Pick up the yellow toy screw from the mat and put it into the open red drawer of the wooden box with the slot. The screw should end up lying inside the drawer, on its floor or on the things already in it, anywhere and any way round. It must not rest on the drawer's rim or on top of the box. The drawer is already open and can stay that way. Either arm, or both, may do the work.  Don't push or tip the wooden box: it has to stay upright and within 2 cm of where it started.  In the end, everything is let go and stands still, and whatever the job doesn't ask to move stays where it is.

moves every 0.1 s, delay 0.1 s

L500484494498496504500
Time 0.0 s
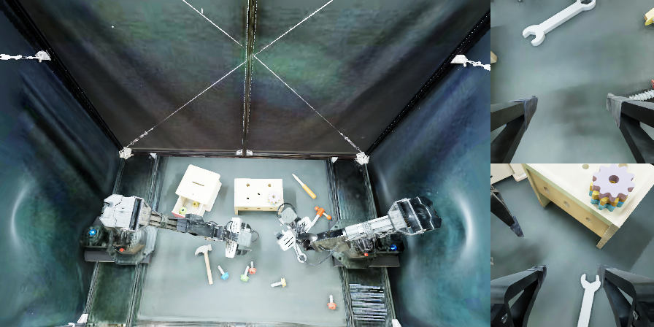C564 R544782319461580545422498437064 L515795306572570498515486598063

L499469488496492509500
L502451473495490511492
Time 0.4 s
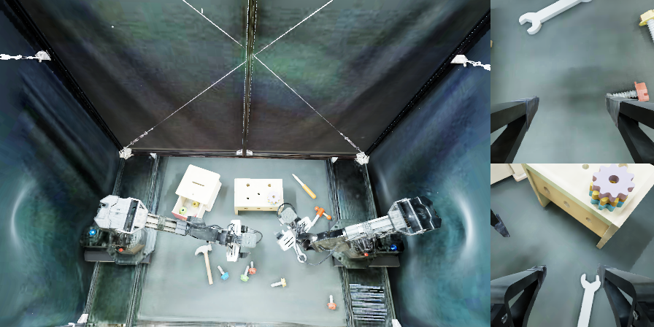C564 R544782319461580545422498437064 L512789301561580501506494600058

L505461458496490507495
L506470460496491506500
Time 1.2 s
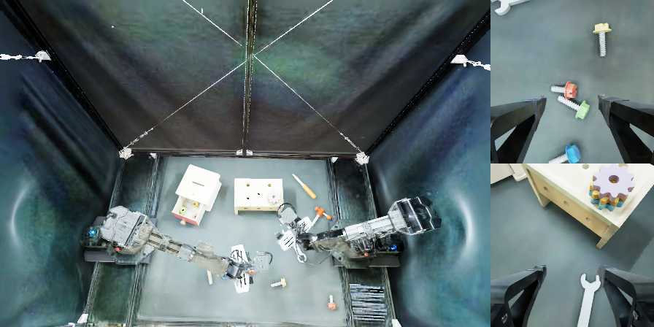C564 R544782319461580545422498437064 L512778276544590507484500599047

L507497491500497500495
L508500495500497499495
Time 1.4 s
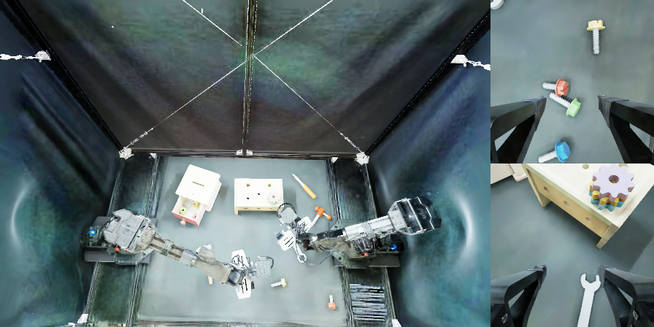C564 R544782319461580545422498437064 L513778273542591507482500598046

L508502495500496499500
L508501495500497499500
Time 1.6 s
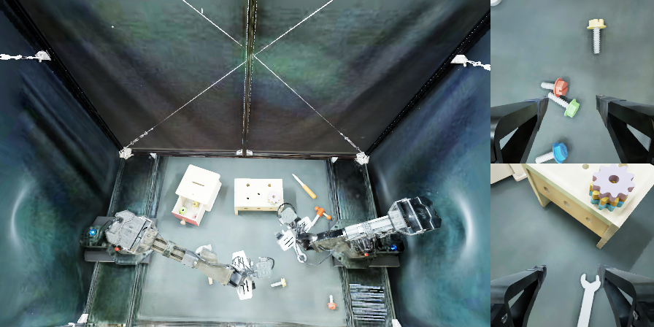C564 R544782319461580545422498437064 L513780273540591508480500598043

L508500494
L507499495500498499500
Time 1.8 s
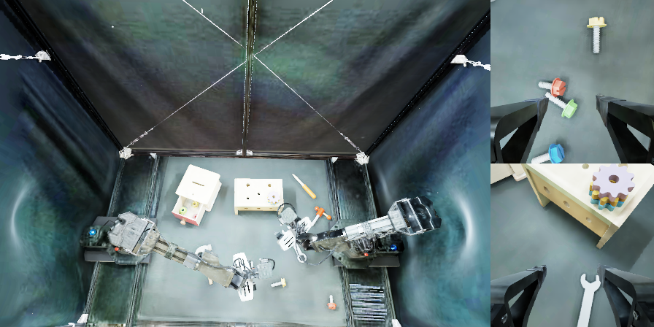C564 R544782319461580545422498437064 L513782272539591509479500598043

L507498495500498499500
L507499495501498499500
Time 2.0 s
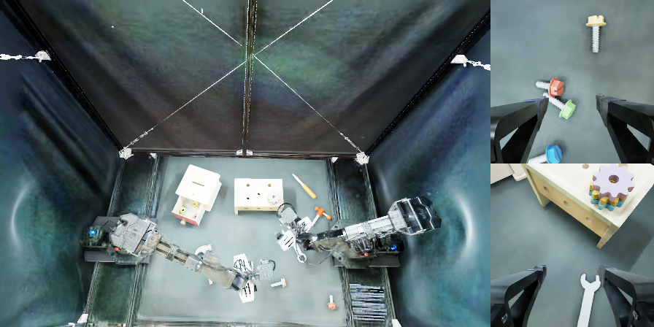C564 R544782319461580545422498437064 L514783271539592509478499598043

L507496497
L506493497
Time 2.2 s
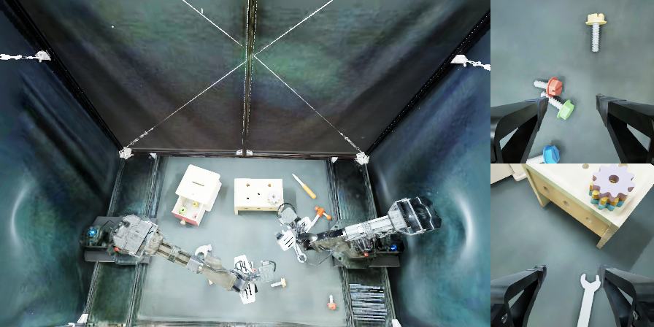C564 R544782319461580545422498437064 L514784270538592510477498597043

L505492499
L505491500
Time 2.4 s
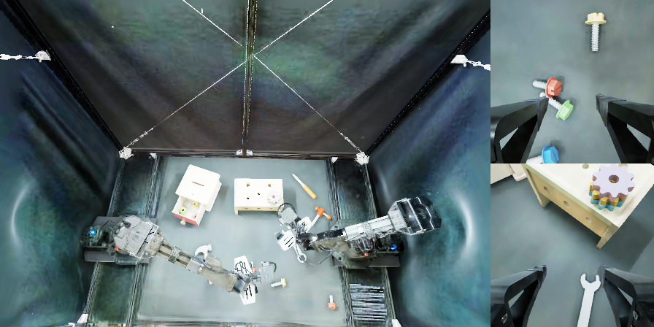C564 R544782319461580545423498437064 L514785270538592511477498597043

L505492500
L505491500
L505491500
L505491499
L504492500
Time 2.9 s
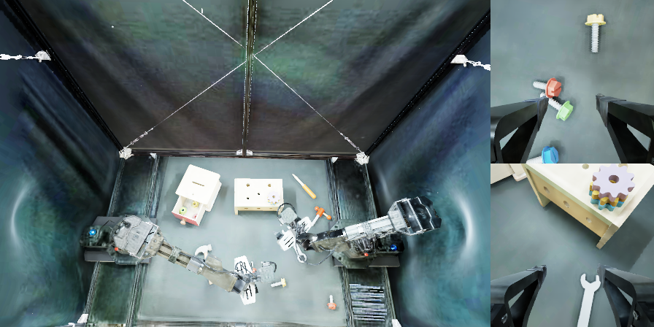C564 R544782319461580545423498437064 L515784270538592511477498597043

L503495500
L502495500
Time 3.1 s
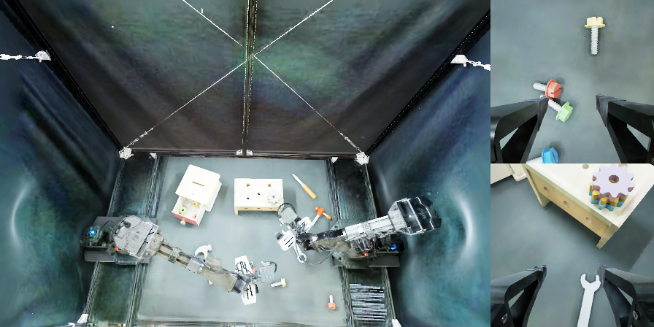C564 R544782319461580545423498437064 L515784270539592511477498597043

L502495500
L502495500
L502495499
L503495500
L502495499
L502496500
L502496500
L502496500
L502496499
L502496500
L501496500
L501497500
L501497500
L502496499
L502496500
L514503495
L526510490
L526512490
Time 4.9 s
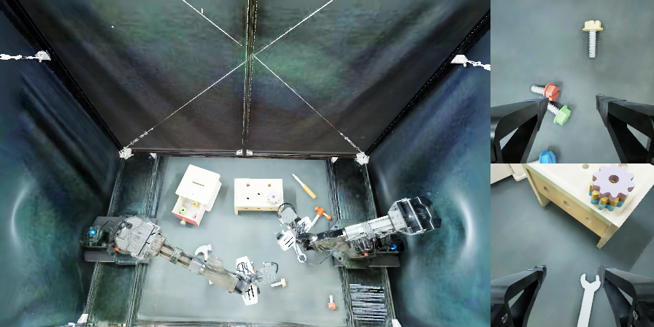C564 R544782319461580545423498437064 L518784269539591511477499597043

L528515490
L529516491
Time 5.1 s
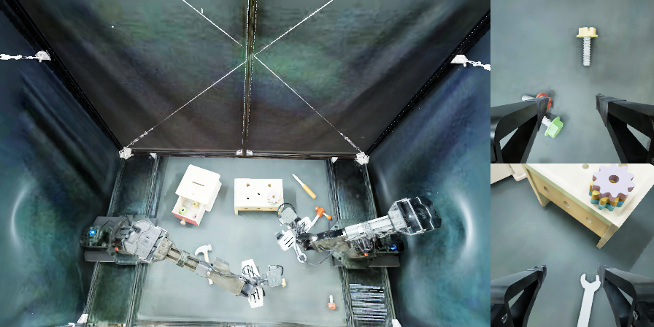C564 R544782319461580545423498437064 L522787267539591511476498597043

L528516492
L524512494
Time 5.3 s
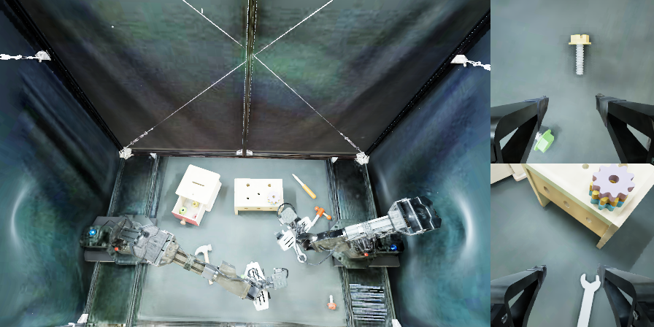C564 R544782319461580545423498437064 L527791265539591511476498597043

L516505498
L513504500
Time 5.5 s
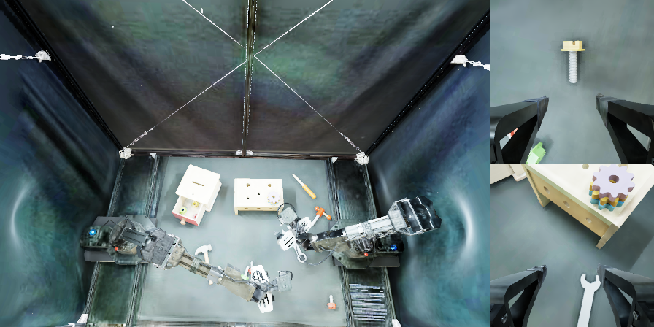C564 R544782319461580545423498437064 L530794263539592511477498597043

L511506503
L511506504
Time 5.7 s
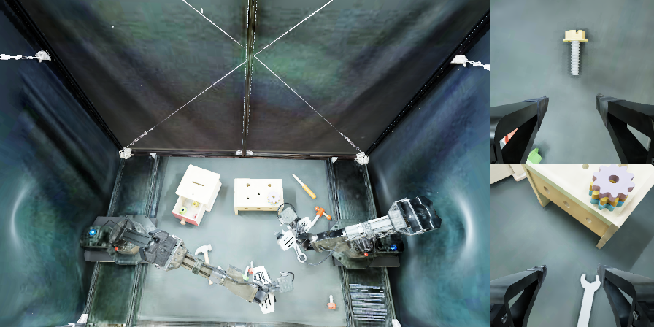C564 R544782319461580545423498437064 L532796263539592511477498597043

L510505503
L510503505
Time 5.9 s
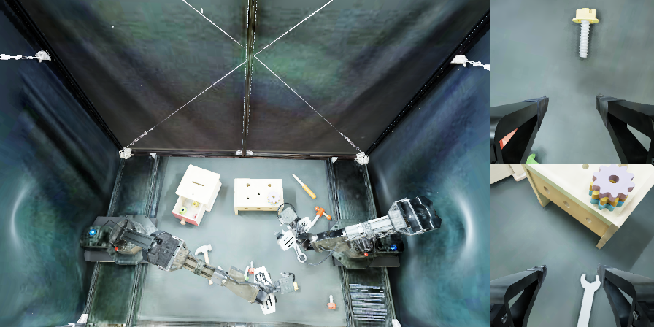C564 R544782319461580545423498437064 L533798262538592511477498597043

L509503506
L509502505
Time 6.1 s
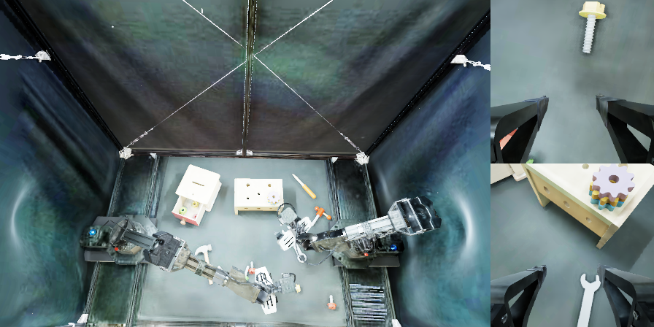C564 R544782319461580545423498437064 L533799262538592511477498597043

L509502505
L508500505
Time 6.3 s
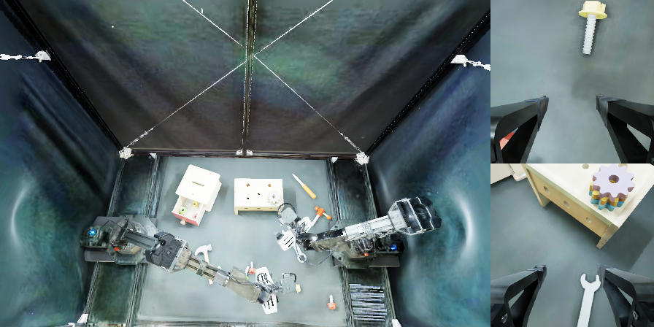C564 R544782319461580545423498437064 L534801262538592511477498597043

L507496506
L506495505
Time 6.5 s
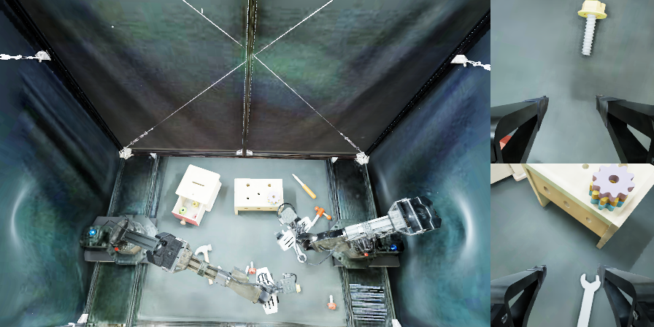C564 R544782319461580545423498437064 L535802262538592511477498597043

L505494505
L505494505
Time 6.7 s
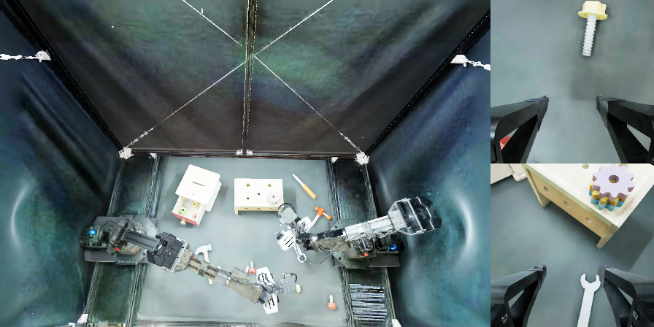C564 R544782319461580545423498437064 L535802263539592511477498597043

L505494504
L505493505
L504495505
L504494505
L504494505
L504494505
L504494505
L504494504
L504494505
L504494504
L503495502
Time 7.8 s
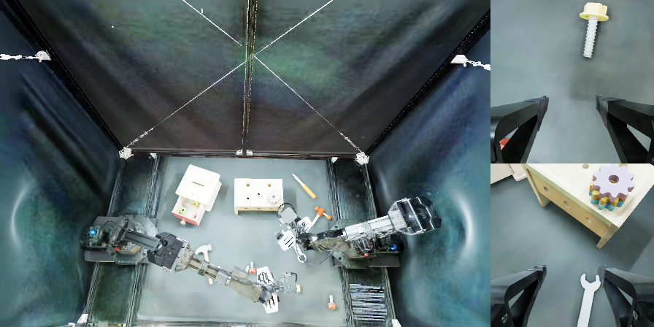C564 R544782319461580545423498437064 L535802263539592511477498597043

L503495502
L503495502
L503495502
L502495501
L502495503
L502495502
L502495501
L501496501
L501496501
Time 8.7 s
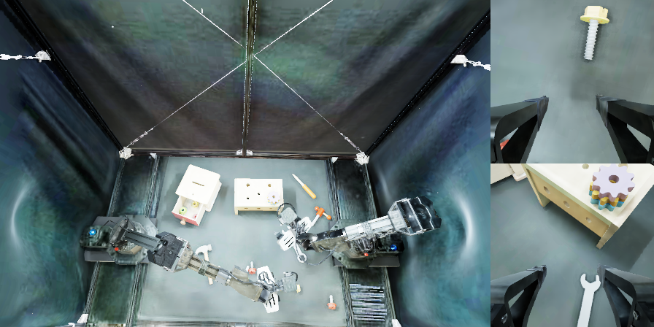C564 R544782319461580545423498437064 L536801263539591511477499597043

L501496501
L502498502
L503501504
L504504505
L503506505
